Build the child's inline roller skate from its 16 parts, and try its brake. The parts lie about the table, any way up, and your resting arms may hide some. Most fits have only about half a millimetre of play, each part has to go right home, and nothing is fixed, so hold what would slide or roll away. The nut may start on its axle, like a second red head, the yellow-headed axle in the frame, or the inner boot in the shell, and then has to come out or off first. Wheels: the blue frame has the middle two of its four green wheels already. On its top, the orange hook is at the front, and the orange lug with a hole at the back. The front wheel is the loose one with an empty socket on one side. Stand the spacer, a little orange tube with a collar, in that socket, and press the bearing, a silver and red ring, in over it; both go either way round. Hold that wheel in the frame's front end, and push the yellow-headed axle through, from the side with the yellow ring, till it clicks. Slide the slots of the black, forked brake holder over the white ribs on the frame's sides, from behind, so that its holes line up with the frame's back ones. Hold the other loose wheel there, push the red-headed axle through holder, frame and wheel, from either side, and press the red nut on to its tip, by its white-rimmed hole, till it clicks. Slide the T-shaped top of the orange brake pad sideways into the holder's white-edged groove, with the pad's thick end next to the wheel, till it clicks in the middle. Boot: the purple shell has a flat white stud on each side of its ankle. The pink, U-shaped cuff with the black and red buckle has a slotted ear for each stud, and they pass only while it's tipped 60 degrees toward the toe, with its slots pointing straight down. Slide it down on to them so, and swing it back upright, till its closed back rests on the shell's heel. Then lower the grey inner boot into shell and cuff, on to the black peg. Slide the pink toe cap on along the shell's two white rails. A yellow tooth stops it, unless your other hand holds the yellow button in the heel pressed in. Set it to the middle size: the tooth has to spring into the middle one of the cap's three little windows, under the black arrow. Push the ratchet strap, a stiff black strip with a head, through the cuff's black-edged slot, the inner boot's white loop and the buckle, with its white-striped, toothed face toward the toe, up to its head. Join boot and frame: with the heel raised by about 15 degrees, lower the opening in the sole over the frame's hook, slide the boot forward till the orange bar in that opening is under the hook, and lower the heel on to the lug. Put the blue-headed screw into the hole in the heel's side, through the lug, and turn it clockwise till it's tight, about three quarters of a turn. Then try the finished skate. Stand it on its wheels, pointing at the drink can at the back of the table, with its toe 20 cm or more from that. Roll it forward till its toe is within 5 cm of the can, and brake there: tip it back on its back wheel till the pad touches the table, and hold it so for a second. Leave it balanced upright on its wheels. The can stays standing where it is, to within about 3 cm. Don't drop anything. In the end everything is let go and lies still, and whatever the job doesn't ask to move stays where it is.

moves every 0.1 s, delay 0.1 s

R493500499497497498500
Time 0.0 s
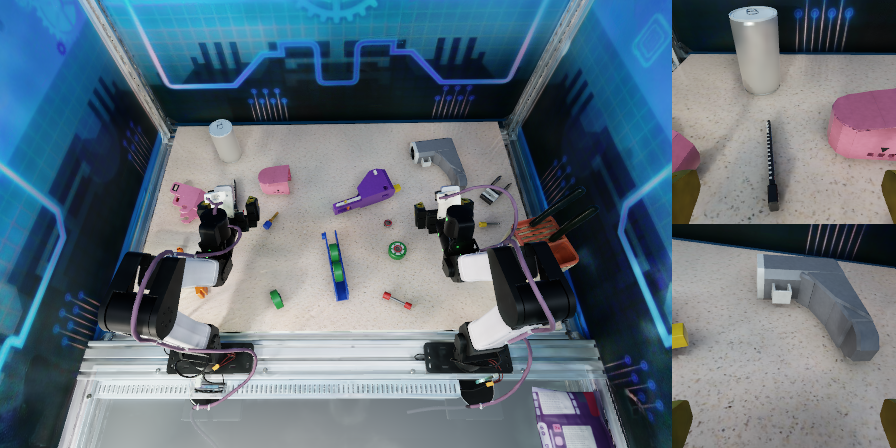C561 R569721391500538593599486505093 L430715388493531595600502507093

R486501498493494497500
R478499496489490495500
R471491496488486494500
R466484493488483493500
R464487487485481492500
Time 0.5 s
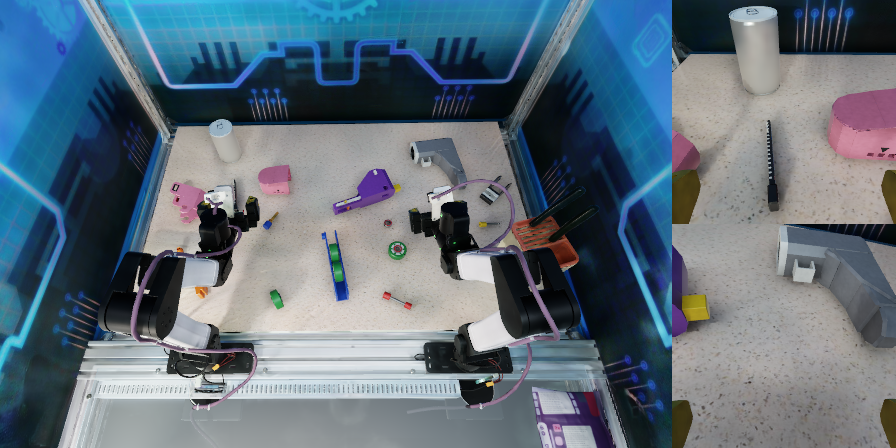C561 R564723389495549587597483515093 L430715388493531595600502507093

R465491477482480491500
R467492470480479490500
R471490463480479490500
R474488458480479490500
R483491466484484493500
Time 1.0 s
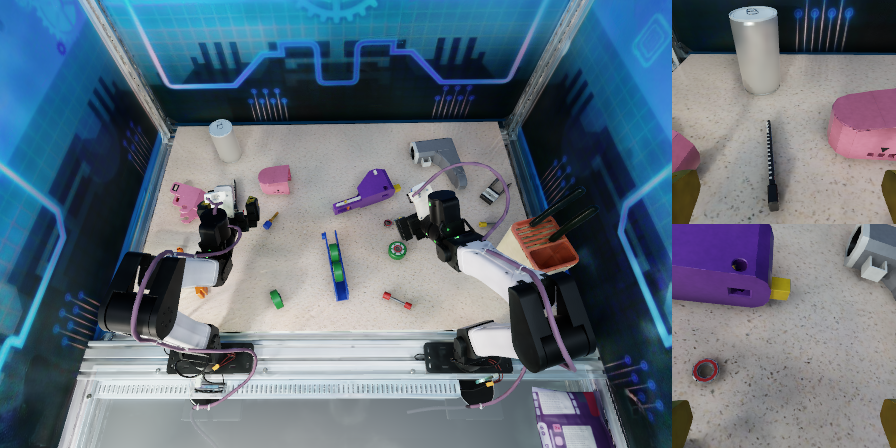C561 R552718380482566573589479541093 L430715388493531595600502507093

R486490463485485493500
R488489459485485493500
R487485461487485494500
R490479459488485495500
R493480456487485495500
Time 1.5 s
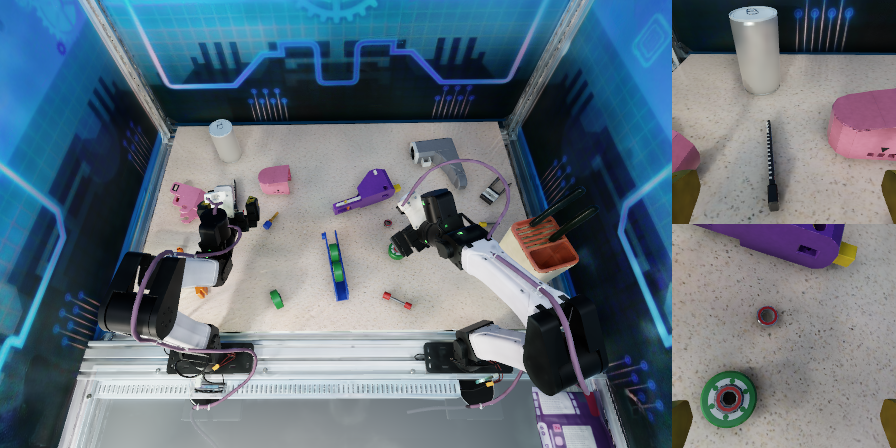C561 R547716367477579557579481559093 L430715388493531595600502507093

R494481454487485495500
R496481451487485495500
R499481448487485495500
R501480446487485495500
R502484458490488497500
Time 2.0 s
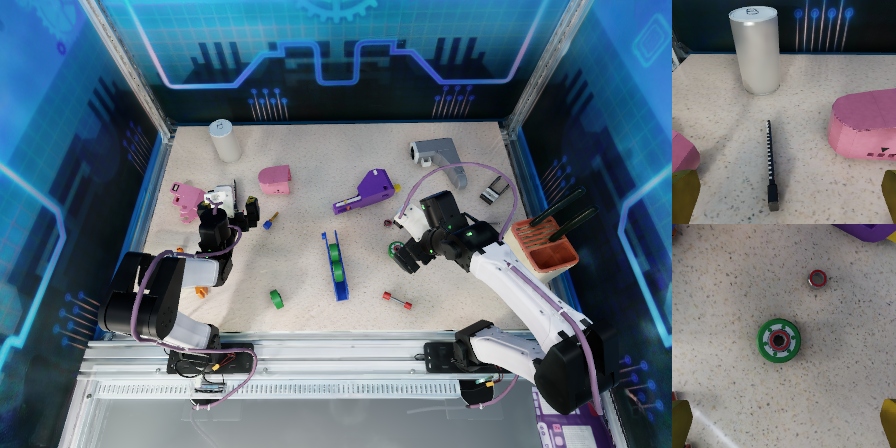C561 R546710352475588541567485573093 L430715388493531595600502507093

R504485458490488497500
R506485455489488496500
R506481450488487496500
R504482460491489498500
R506485462491491498500
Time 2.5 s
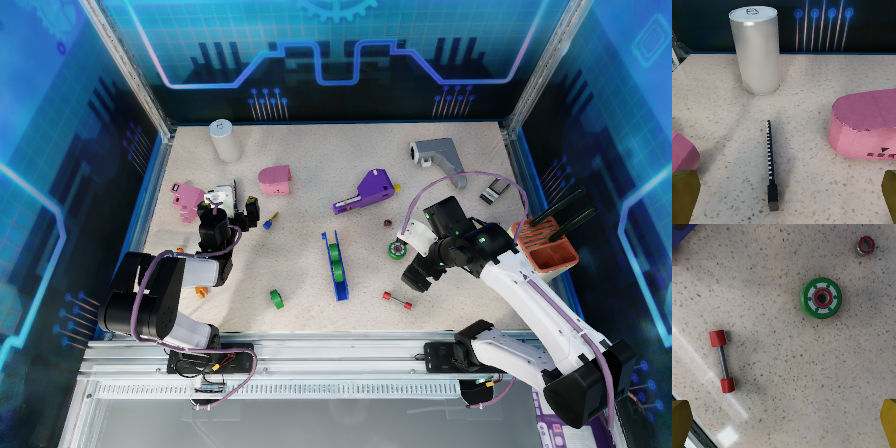C561 R547705338475593528557491582093 L430715388493531595600502507093

R507488464491491498500
R506487464492491498500
R506486468494492499500
R505488474495493499500
R505489477495494499500
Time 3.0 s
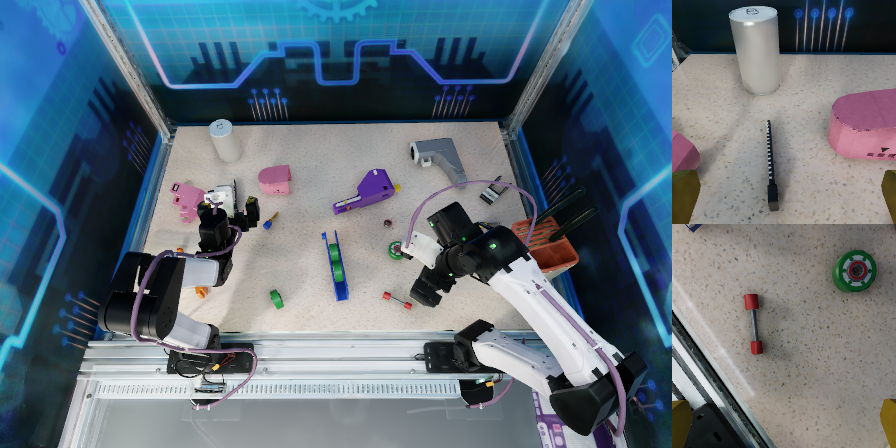C561 R550702328476595519550495587093 L430715388493531595600502507093

R504489479495495500500
R503489480496495500500
R503489481497495501500
R503489481497495501500
R503489482497495501500
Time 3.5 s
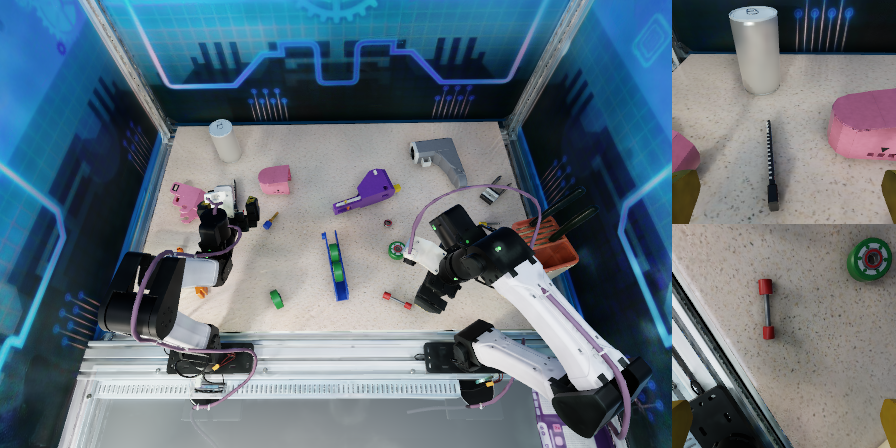C561 R551701324477596515547497588093 L430715388493531595600502507093

R502490483497496500500
R501491486497496501500
R501492488498497501500
R501492491
R501492492
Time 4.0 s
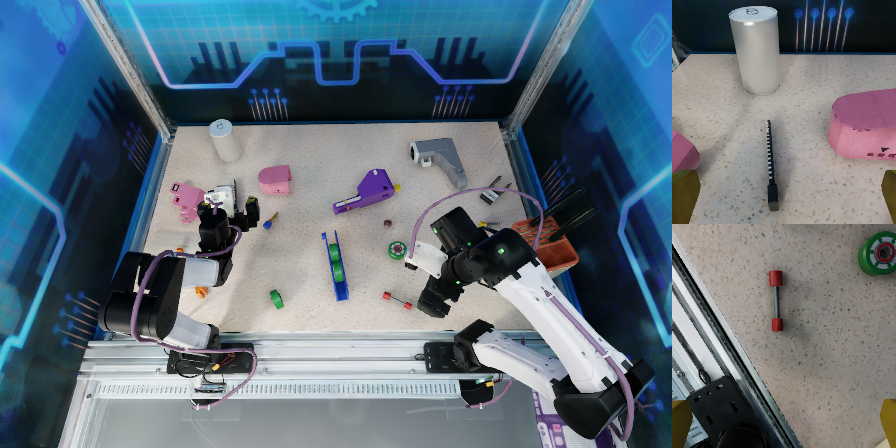C561 R551700322477596513545499589093 L430715388493531595600502507093

R501492492
R501492492
R501493493
R501496495
R500499497
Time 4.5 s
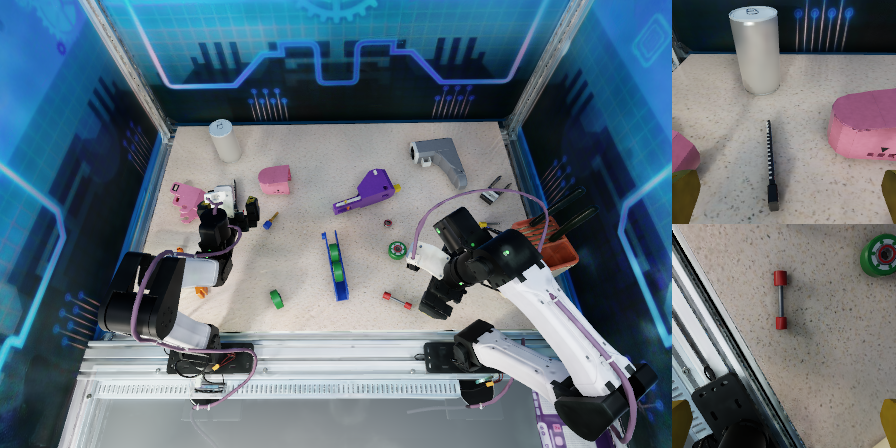C561 R552698320476596512544499590093 L430715388493531595600502507093

hold
hold
hold
hold
R491504510498501502460
R483508519496502504460
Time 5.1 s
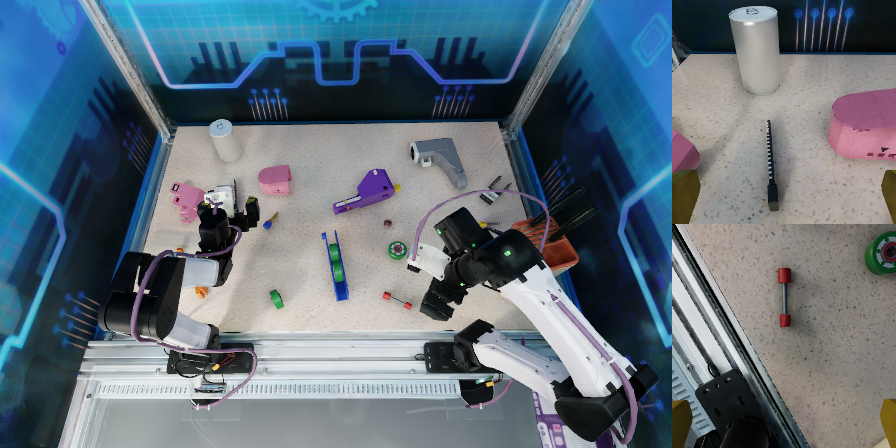C561 R552698319475596511543501590076 L430715388493531595600502507093

R477515528494503505460
R473521536494504505477
R477518532497504505486
R484526525497502502500
R492534519496501499500
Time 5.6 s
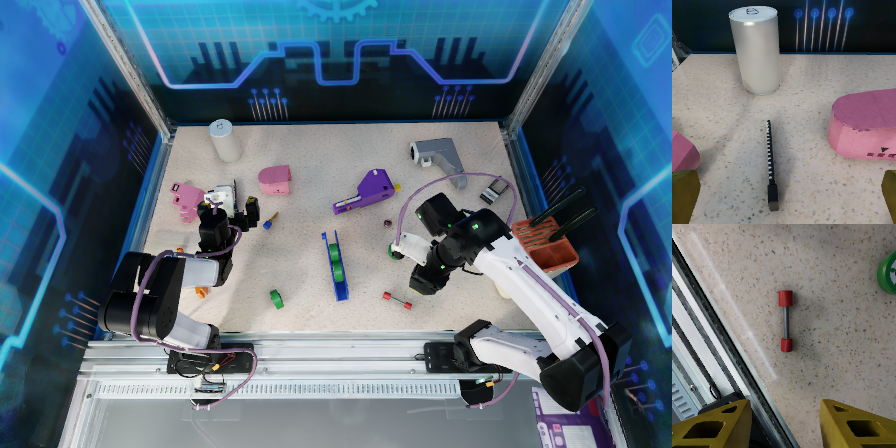C561 R545704327474597502544510589033 L430715388493531595600502507093

R497533513495501498500
R506537501497499495500
R512536491501497493500
R515535486502496492500
R516537486506497494500
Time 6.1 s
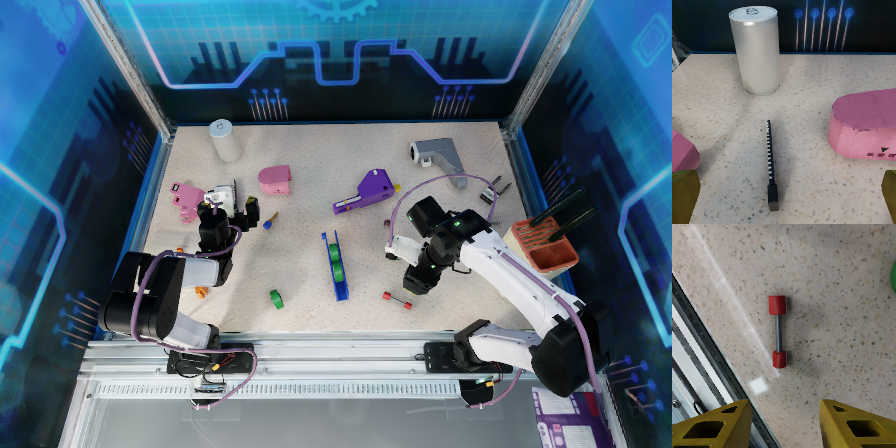C561 R545715328478597496544514589033 L430715388493531595600502507093

R514539487510497497500
R512536489510498498500
R505535495511499501500
R499533502511501503500
R498531504510502503500
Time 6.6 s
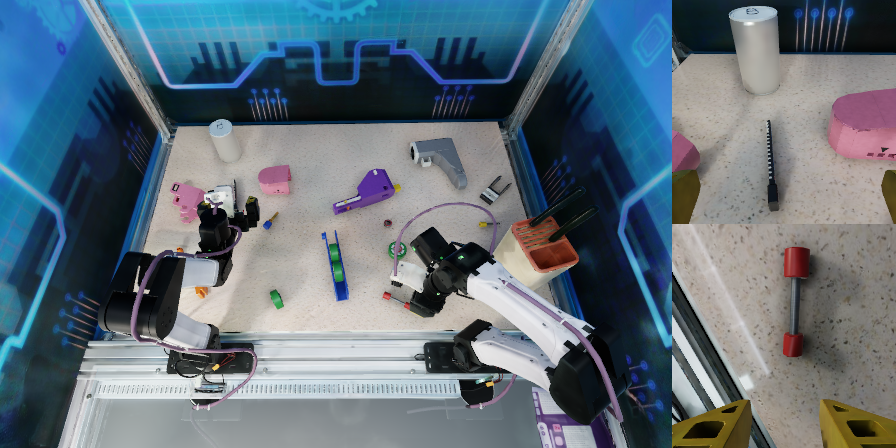C561 R549728320479598501539507592033 L430715388493531595600502507093

R496527507508503502500
R495522510507504502500
R496521510505504501500
R498520508504504500500
R500519506503504499500
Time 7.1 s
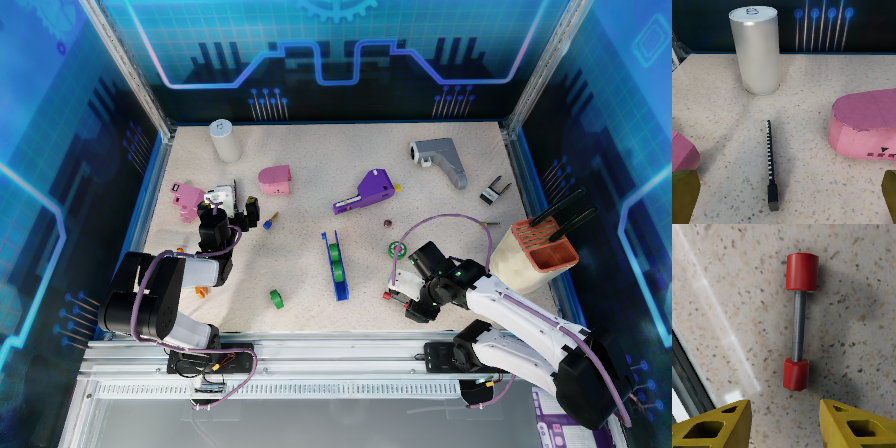C561 R546736321474596507538503592033 L430715388493531595600502507093

R501518505502503499500
R501518505502503498500
R502518504502503498500
R502518503502503498500
R503514503502503498500
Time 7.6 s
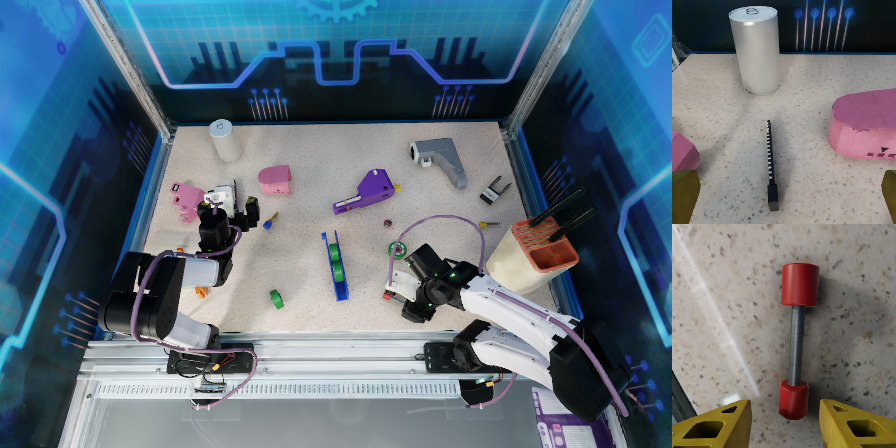C561 R545739322473596508538503592033 L430715388493531595600502507093

R504512503502503497500
R505510502501504497500
R506510501501503497500
R506510501501503497500
R507510501501503497500
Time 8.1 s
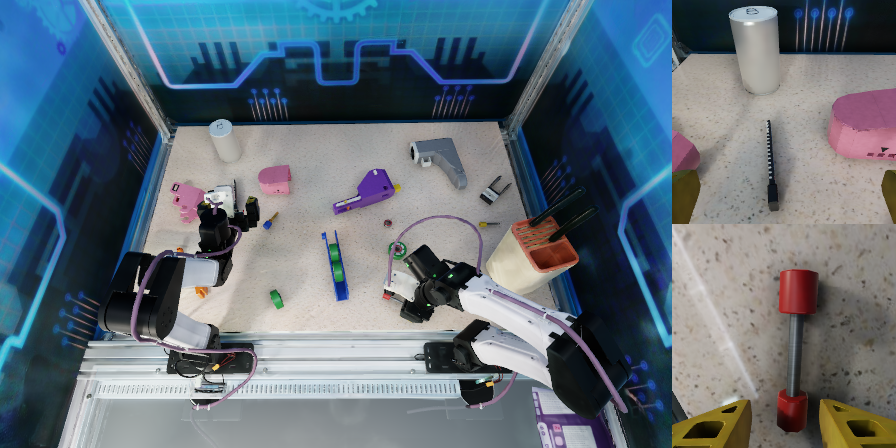C561 R544740322473596509539503592033 L430715388493531595600502507093

R506508500501503497500
R504505500
R502502501
hold
hold
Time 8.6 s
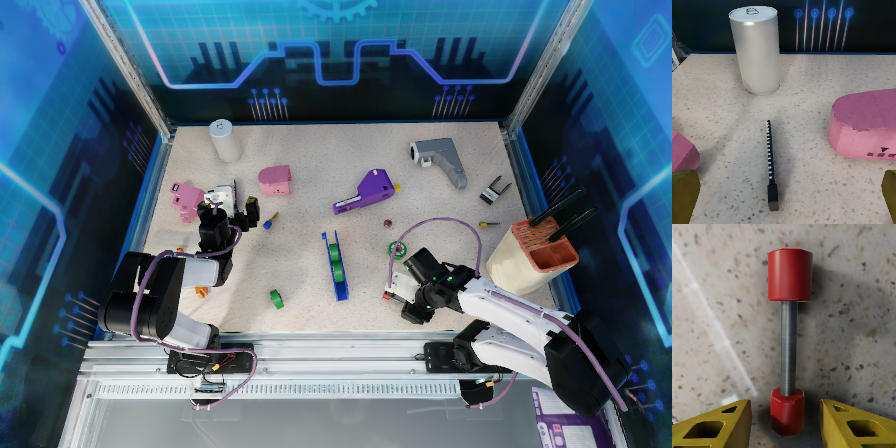C561 R546742322475596510541501591033 L430715388493531595600502507093

hold
hold
R500500499499500500473
R500500500500500500473
R500492500500500500487
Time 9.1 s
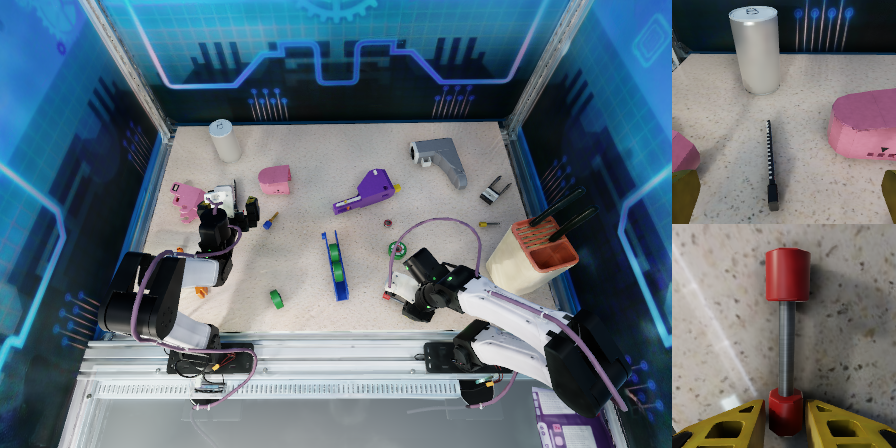C561 R546742322475596510541501591017 L430715388493531595600502507093

R500484500500500500492
R500477500500500500492
R498470501500500501492
R498475502
R499483501
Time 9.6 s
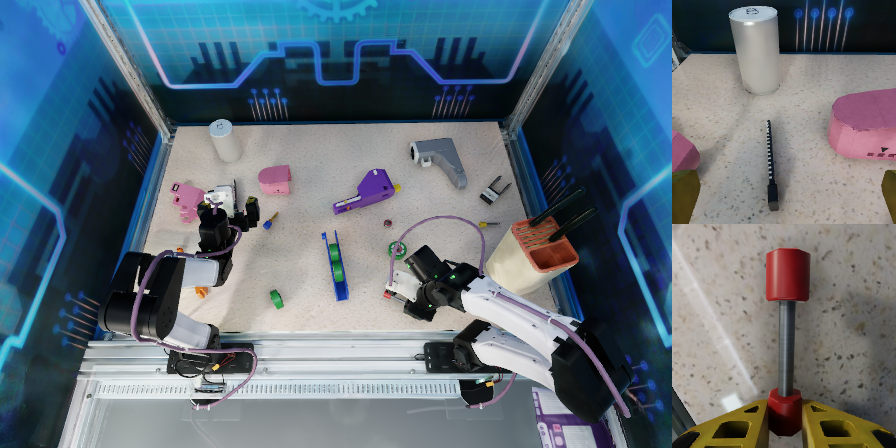C561 R546738322475596511541500591015 L430715388493531595600502507093

R500490500
R500491500
R499491502
R498490503
R498491503
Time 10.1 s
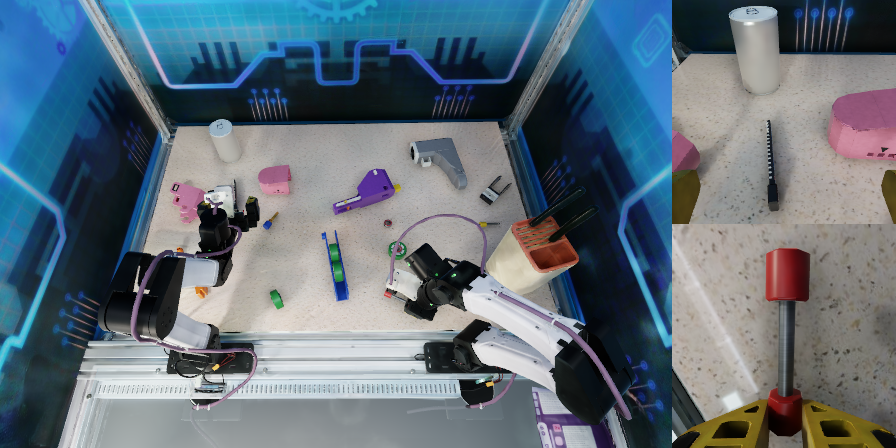C561 R546737322476597510541501591015 L430715388493531595600502507093

R498493502
R499497501
hold
hold
hold
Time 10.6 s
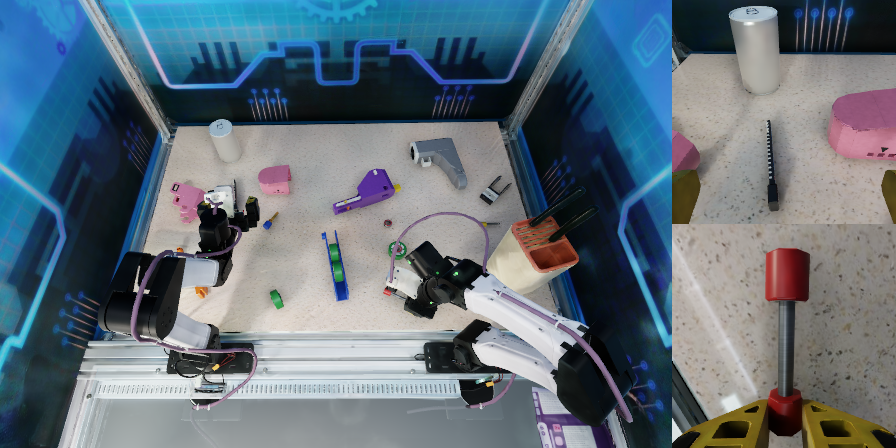C561 R546735323475596511541500591015 L430715388493531595600502507093

hold
R498490502501499500490 L509497495499504499460
R497480503502498501490 L519495491499509499460
R494475509506496502490 L531490485498515498460
R492477513509493503490 L541487480498519498480
R495487509507494501490 L533490484498516498489
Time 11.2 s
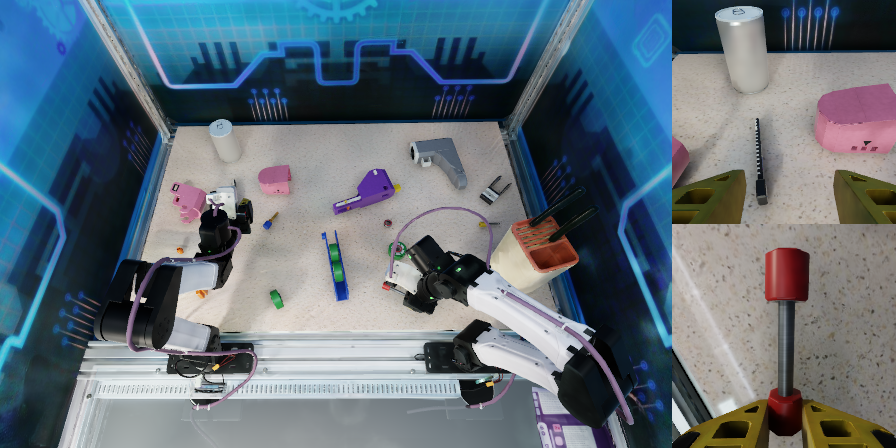C561 R544729325473595514540498592014 L435713386499532595600501500040

R493490514509491501490 L534495482496517498500
R490488520512490503490 L536498480494518499500
R488488522513490503490 L536497481495518499500
R484485528516488505490 L539493480496520499500
R481483532518487506490 L540492479496520499500
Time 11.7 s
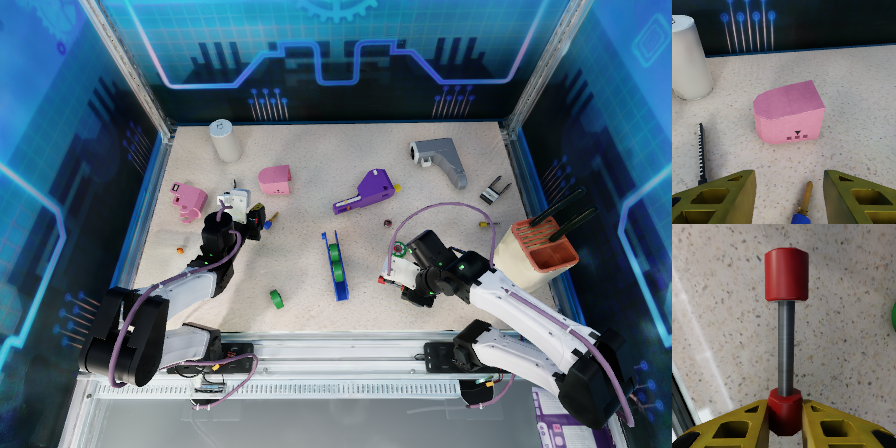C561 R541724328469593519530491595014 L447709380519534592598497480034

R482484532517488506490 L538491481496519499500
R479483533518487507490 L540485481498520498500
R477481534519486508490 L542482482498521498500
R477482531518487509490 L539479485500519498500
R475479532519486509490 L541476484500520497500
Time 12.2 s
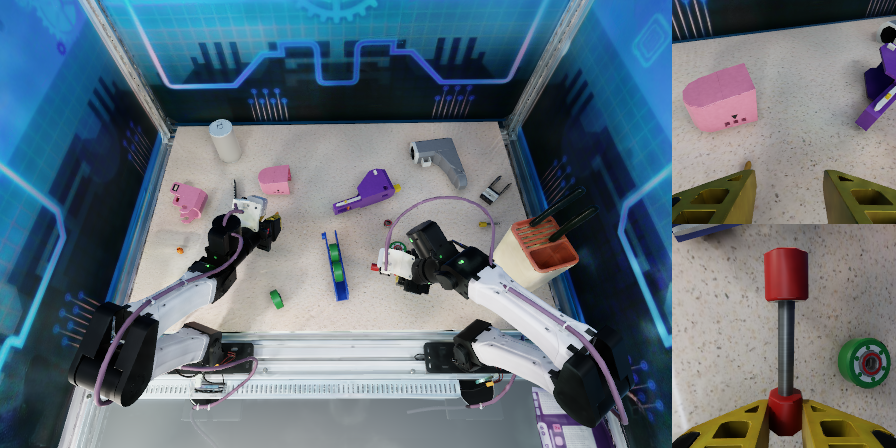C561 R537721337462588530519476595014 L461709373540539583591493460034

R474477533520486510490 L542476482500521497500
R476479531518487509490 L539477483500520497500
R475477532519486510490 L540476481501520497500
R473475534521485510490 L541475480501521497500
R475476531520486510490 L538476481501519497500
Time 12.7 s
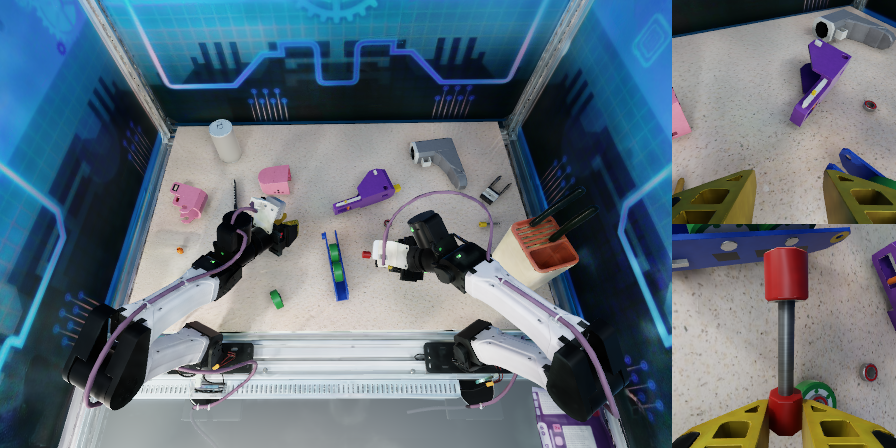C561 R532717346452579537508461592014 L474706366558540571580488441034

R474473532521485510490 L539474481501520496500
R475472531521485510490 L538477481500520497500
R476474529519486510490 L536480483500519497500
R478475526518488509490 L532484485500517498500
R480477523516489508490 L527487486500515498500
